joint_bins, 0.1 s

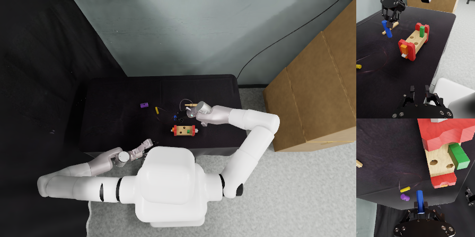R joints 106 38 -130 -100 -97 -18 -18, 416 -39 132, 13 59 -80, -95 30 7, 15. L joints -25 80 82 -127 -39 1 2, 246 92 70, 39 -72 -57, -88 -47 -1, 26. Camera 19 -23 1189, 35 -2 -94, -4 -100 1

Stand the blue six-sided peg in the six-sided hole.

132 130 125 126 122 127 116 0 128 128 128 128 128 128 128 96
